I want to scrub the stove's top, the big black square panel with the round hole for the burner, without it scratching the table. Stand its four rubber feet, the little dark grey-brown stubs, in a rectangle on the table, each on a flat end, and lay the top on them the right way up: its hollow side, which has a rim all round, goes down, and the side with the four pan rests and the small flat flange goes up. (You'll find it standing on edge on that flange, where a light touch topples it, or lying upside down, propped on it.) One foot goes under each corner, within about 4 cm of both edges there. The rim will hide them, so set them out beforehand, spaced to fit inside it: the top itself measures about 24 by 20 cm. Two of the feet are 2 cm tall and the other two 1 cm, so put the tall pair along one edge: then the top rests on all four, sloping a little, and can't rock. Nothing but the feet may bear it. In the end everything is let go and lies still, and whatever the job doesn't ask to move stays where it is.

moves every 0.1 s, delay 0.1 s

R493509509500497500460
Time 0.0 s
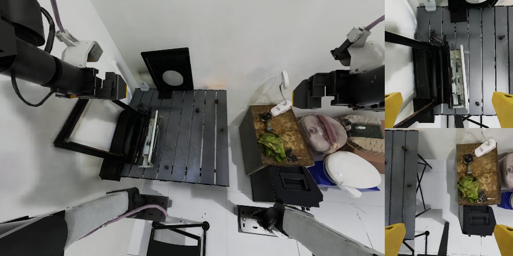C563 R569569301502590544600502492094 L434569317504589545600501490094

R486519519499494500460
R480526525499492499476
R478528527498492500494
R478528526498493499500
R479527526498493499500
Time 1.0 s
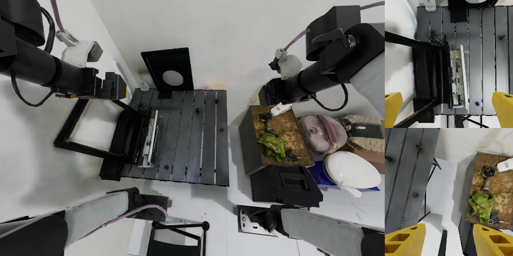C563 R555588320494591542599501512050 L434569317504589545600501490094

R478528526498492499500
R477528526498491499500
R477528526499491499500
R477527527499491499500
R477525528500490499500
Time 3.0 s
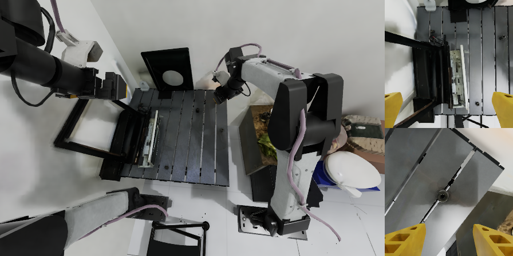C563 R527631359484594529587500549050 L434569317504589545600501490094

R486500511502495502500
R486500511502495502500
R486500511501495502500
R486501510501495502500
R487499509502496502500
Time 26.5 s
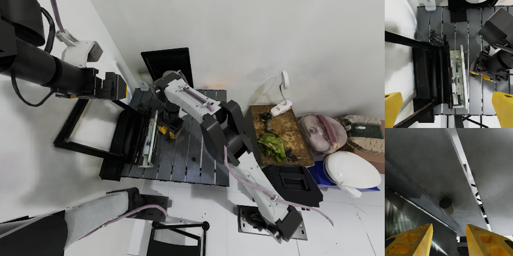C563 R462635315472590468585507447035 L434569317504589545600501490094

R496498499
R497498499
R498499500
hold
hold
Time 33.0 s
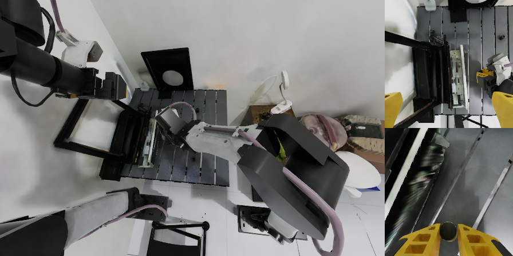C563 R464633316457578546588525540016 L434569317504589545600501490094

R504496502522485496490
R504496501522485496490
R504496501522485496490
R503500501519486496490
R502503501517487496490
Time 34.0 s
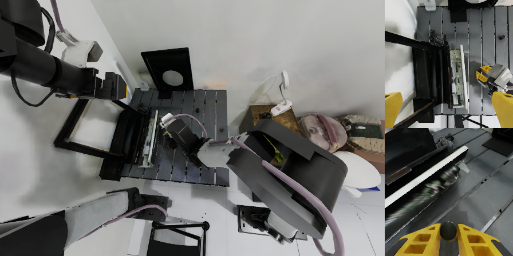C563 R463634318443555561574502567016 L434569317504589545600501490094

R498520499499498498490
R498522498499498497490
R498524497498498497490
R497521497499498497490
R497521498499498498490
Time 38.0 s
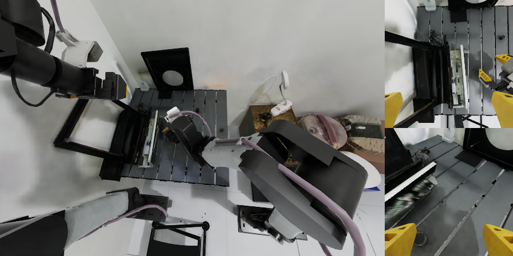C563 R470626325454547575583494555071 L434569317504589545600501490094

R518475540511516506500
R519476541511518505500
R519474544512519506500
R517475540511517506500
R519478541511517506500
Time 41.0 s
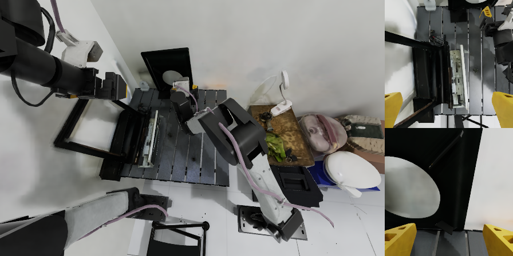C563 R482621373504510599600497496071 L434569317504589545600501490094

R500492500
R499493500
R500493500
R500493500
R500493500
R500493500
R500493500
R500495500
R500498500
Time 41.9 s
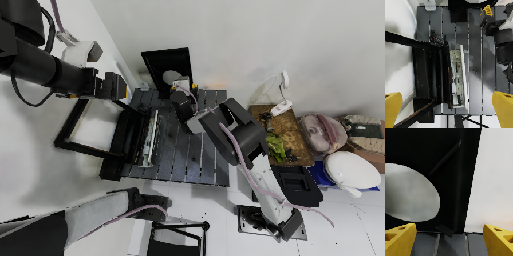C563 R482620373504509600600497496071 L434569317504589545600501490094

hold
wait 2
R503501512501500500500
R505500521502501501500
R506501527
R505516523500500499500
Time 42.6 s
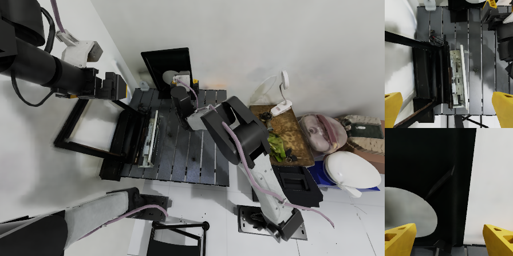C563 R483615376506505600600500494071 L434569317504589545600501490094

R500532518496498496500
R496540515494497495500
R495538513494497495500
R495533512495497496500
R496532511495498497500
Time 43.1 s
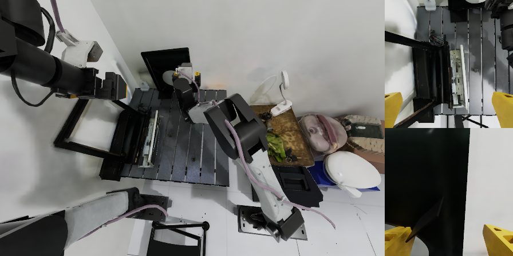C563 R486610384508501600600503492071 L434569317504589545600501490094

R496534510494498497500
R496534510494498497500
R496534509495498497500
R496534506495498497500
R496534504495497497500
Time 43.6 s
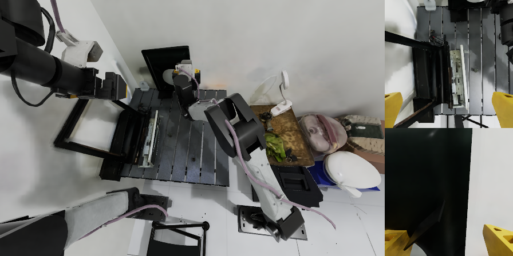C563 R486610388508501600600502492071 L434569317504589545600501490094

R496534503494497497500
R496534502494498497500
R496534502495498497500
R496533502495498497500
R497530501495498497500
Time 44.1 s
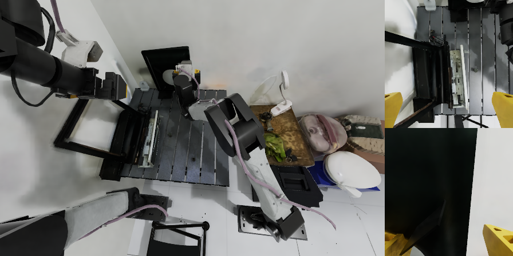C563 R485612388507502600600501493071 L434569317504589545600501490094

R498520500497499498500
R499507500
hold
hold
hold
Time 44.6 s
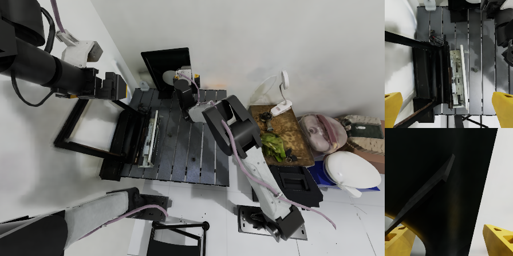C563 R485618388506505600600499494071 L434569317504589545600501490094

hold
R500500500500500500460
R500500500500500500460
R500500500500500500460
R499500500500500500460
R500500500500500500460
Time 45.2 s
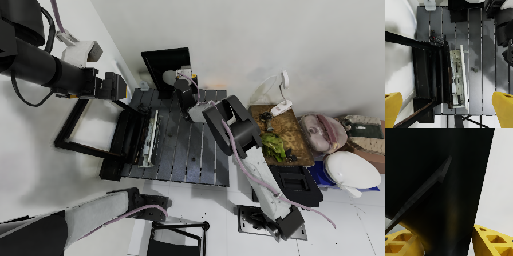C563 R485618388506505600600499494045 L434569317504589545600501490094

R500500500500500500460
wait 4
R499490499
R500480498
R499468491
R498457484
R500458484
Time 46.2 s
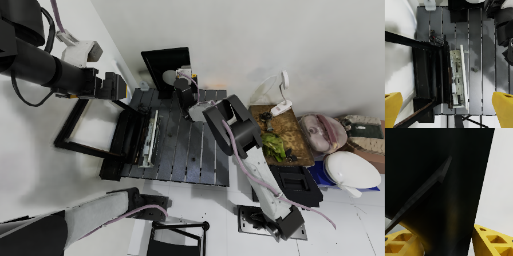C563 R485618388506507600600498494045 L434569317504589545600501490094

R500460488503500501490
R498463491504500503490
R497463491504500503490
R498464491505500503490
R497464491505500503490
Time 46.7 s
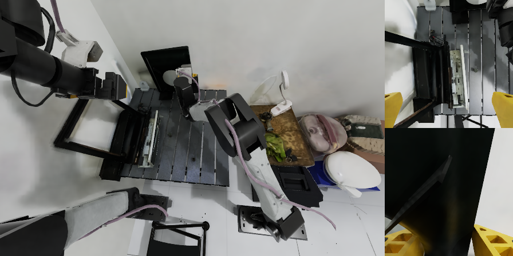C563 R486617387506510599600495494045 L434569317504589545600501490094

R497465493505500504490
R497467496505500504490
R500472498504501504490
R503483500503501503490
R503496501
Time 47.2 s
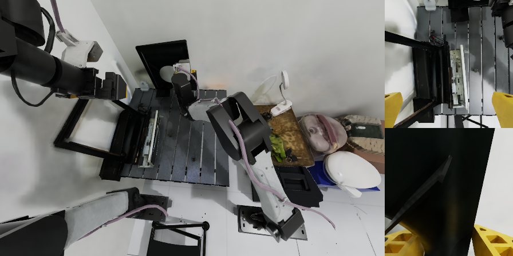C563 R485608385505506600600497495045 L434569317504589545600501490094

R502504501
R502506501
R501505501
R501505501
R501505501
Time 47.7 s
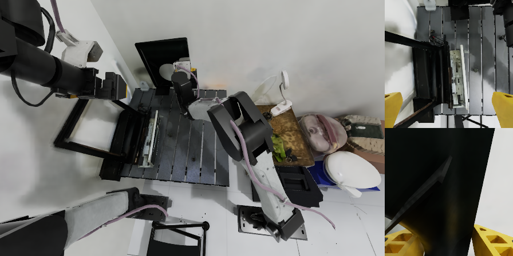C563 R485606384506505600600498495045 L434569317504589545600501490094

R501505501
R501506501
R501506501
R500506501
R500506500
R500506500
R503487491494495499490
R507468481489489499490
R508450475487484500490
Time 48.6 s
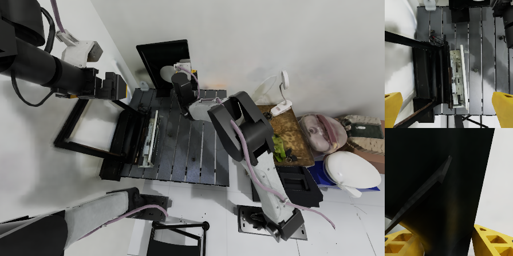C563 R486611382504513599600495496045 L434569317504589545600501490094

R508423477492482506490
R504427487500487509490
R502447485497486507490
R501475480489484502490
R502491476484481498490
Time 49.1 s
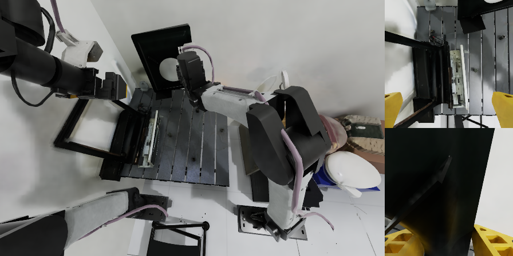C563 R489595374489529595599496513045 L434569317504589545600501490094

R502484477486480499490
R501479478489479499490
R499476478490478499490
R497477480491477498490
R495475482492476497490
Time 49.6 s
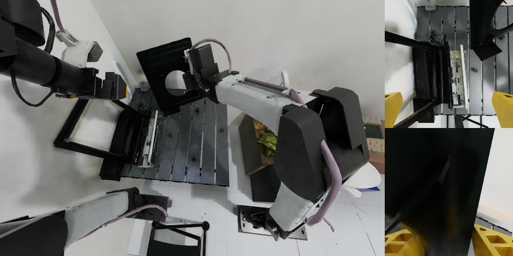C563 R494602364474558578594496534045 L434569317504589545600501490094

R493473484494475497490
R493472485495475497490
R493476486496474496490
R493482487495474496490
R492491488495473494490
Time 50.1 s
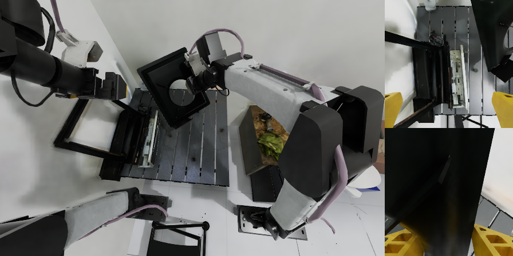C563 R495602355464574556583497556045 L434569317504589545600501490094

R492501489494473493490
R492512489493473491490
R493516488492473491490
R493514489494473491490
R493512491495473492490
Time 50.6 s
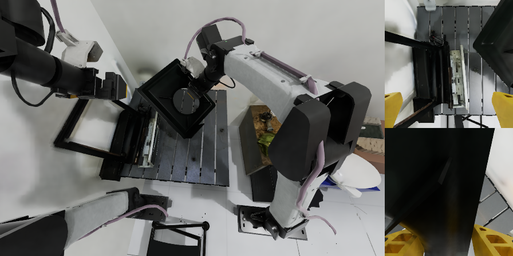C563 R496605349463586535564496577045 L434569317504589545600501490094

R492512491496472491490
R492513490496472491490
R491515490496471491490
R492516490496472490490
R490516490498471490490
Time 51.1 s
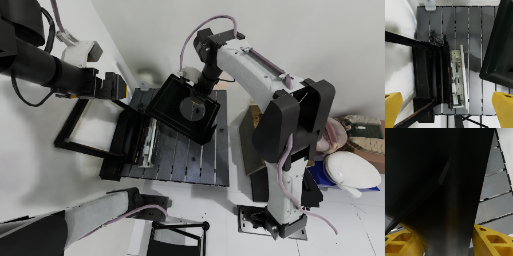C563 R497610345470594517540496591045 L434569317504589545600501490094

R489517489498470489490
R489516488498470489490
R490517489499470489490
R491517490499470489490
R492516489499470489490
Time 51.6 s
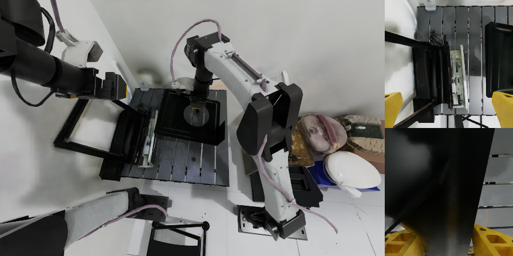C563 R495615343482598508510494599045 L434569317504589545600501490094

R492516490500470489490
R492516490500470489490
R493515490500470489490
R493515490500470489490
R493513491501469489490
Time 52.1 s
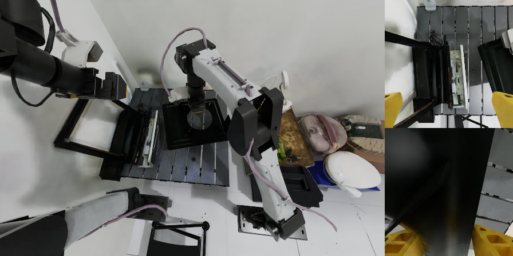C563 R493619341493600507478492597045 L434569317504589545600501490094

R493513492501469489490
R494514491500469489490
R494516492500469489490
R493522491499471490490
R491527489498474490490
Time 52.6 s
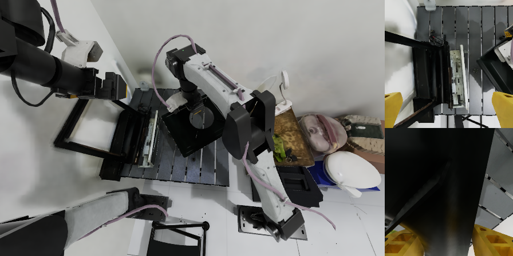C563 R490621340500599513448489585045 L434569317504589545600501490094

R490527488497481492490
R491525489496486493490
R493524490496491494490
R495525491495493495490
R497525491495494495490
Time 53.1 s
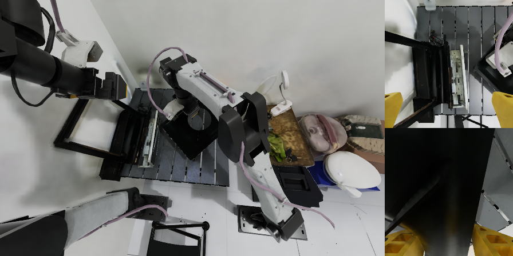C563 R485626340502599516435489576045 L434569317504589545600501490094

R497525489494494495490
R497525489494494495490
R496525489494494495490
R497524489494495495490
R499521489495495495490
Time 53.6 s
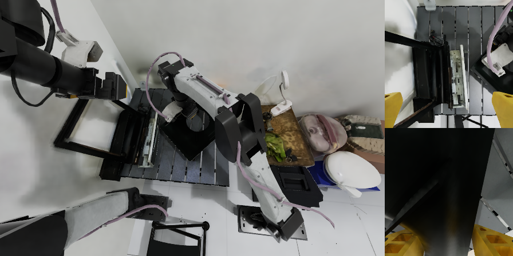C563 R483629340502599516434489575045 L434569317504589545600501490094

R500517490495495495490
R501515490495495495490
R502514490495496495490
R501514491495496496490
R501514491495496496490
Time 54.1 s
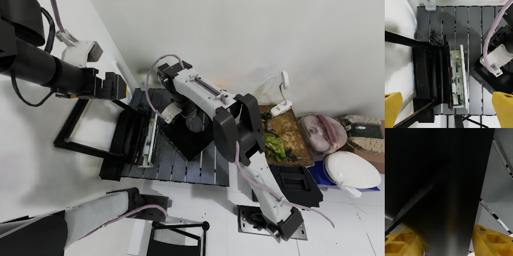C563 R482631340502599516434490574045 L434569317504589545600501490094

R501512492496496497490
R500506495497496498490
R501501497498498499490
hold
R499499502
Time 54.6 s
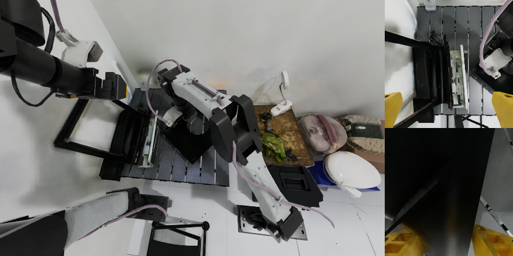C563 R483634337506599511431496573045 L434569317504589545600501490094

R498497502
R498497502
R499497502
R499497502
R499497502
R499498502
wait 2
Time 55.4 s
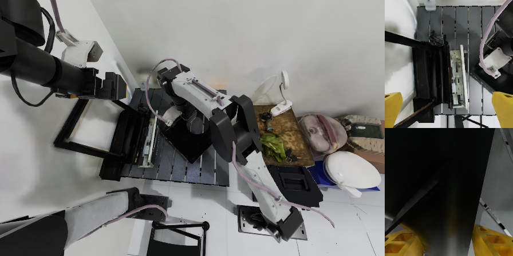C563 R482634338505599512431495572045 L434569317504589545600501490094

hold
R501507499501500500490
R501511498502500501490
R503514494
R504503492
R501493496
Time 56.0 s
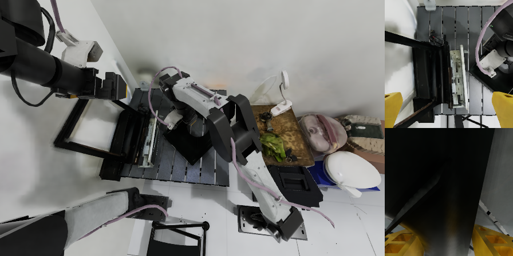C563 R483640337505599512431495572045 L434569317504589545600501490094

R501495497
R501498497
R501501496
R501504496
R501504496
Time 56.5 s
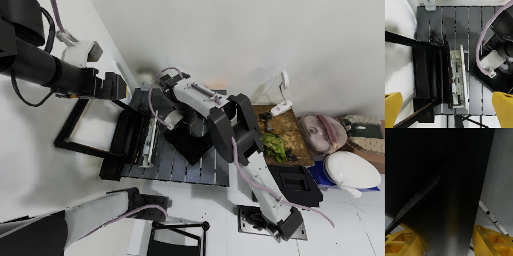C563 R483640337504599513431494572045 L434569317504589545600501490094

R501504496
R501504496
R501503496
R501503496
R501503496
R501504496
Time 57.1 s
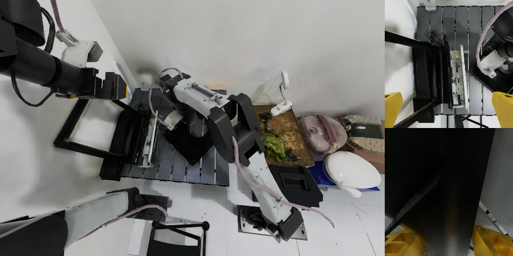C563 R483640338504599514431493572045 L434569317504589545600501490094

R501503496
R501503496
R501503496
R501503497
R501503497
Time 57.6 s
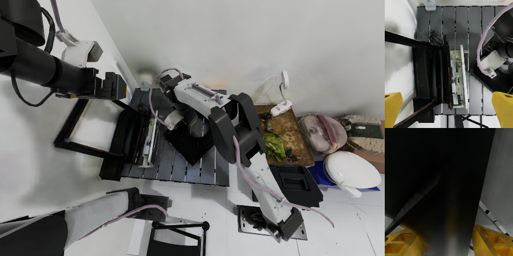C563 R483640337503599514431492572045 L434569317504589545600501490094

R501503497
R501503497
R501503497
R500503498
R500503498
R500503498
R500503498
R500502499
R500502499
R500502499
R500502499
R500502499
R500502499
R500502499
R500502499500499500533
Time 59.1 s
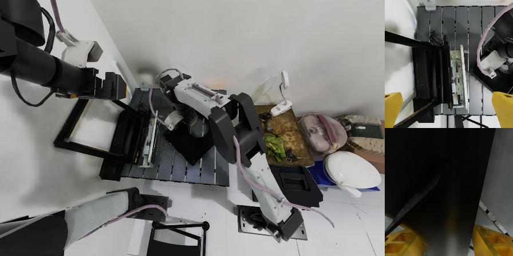C563 R483640337503599514431492572045 L434569317504589545600501490094

R500501500500499500533
R500500500500500501526
R500493508502501502500
R498481513504501504500
R494469518506501506500
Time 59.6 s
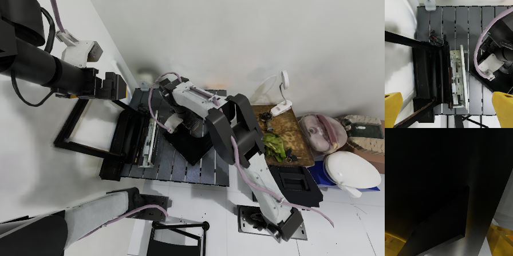C563 R482643335505599512430495571077 L434569317504589545600501490094

R493459517507501506500
R495454514506501505500
R512452501502501503500
R525448494501501502500
R540440488502501502500
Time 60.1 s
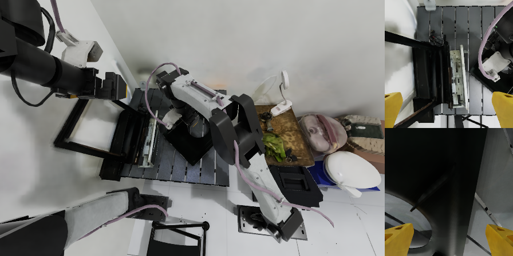C563 R483634334506599511430496571077 L434569317504589545600501490094

R548430488505501504500
R551427488506500505500
R551431486505500505500
R534452491504499504500
R517471497504499504500
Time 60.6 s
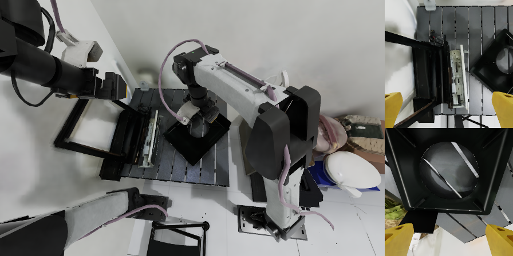C563 R502614328507599511431496572077 L434569317504589545600501490094

R505485499503499504500
R502489499502499503500
R502486500503500504500
R501485501503500504500
R502485501503501503500
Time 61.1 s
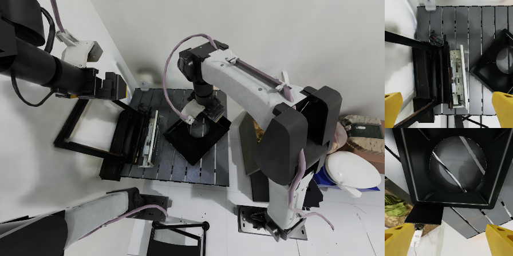C563 R504611326506599511430497571077 L434569317504589545600501490094

R502488502503501503500
R501493502
R500497502
hold
hold
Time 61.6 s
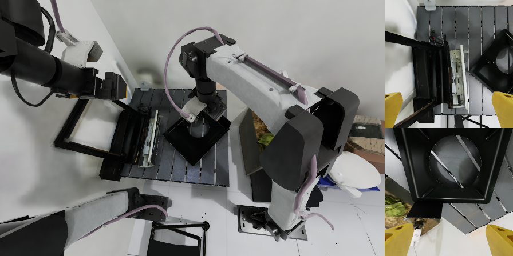C563 R505608326503599513430493571077 L434569317504589545600501490094

hold
hold
hold
hold
hold
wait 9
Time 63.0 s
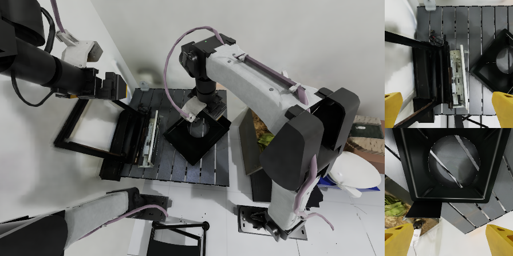C563 R505608327503599514430492571077 L434569317504589545600501490094

done
